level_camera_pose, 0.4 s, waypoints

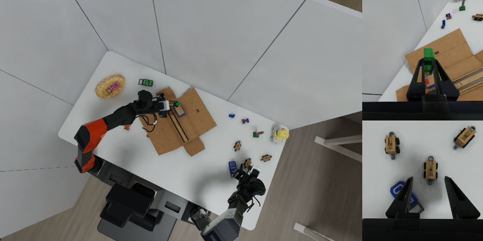R 343 1049 -37, 36 70 62, 87 0 -49, 53. L -25 910 271, 88 41 24, 12 28 -95, 13. Camera 1103, 0 98 20, 100 0 0
R586762241536570562587500451053 L494727318588541524512528405013

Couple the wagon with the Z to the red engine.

R588772242536571561586500449054 L494727318588540524513528405001
